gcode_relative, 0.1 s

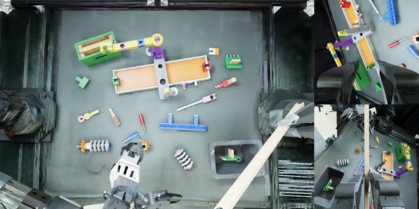R -17 -243 361, -12 76 -63, 90 35 25, 8. L -71 48 207, 65 -27 -71, -66 26 -70, 26. Camera -5 -7 717, 7 1 -100, 1 -100 0

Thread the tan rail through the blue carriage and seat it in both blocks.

T1 G91 G1 X-2.1 Y-4.8 Z-0.1 A0.1 B-1.1 C1.2 S0.0
T2 G91 G1 X0.0 Y0.0 Z0.0 A0.0 B0.0 C0.0 S26.6
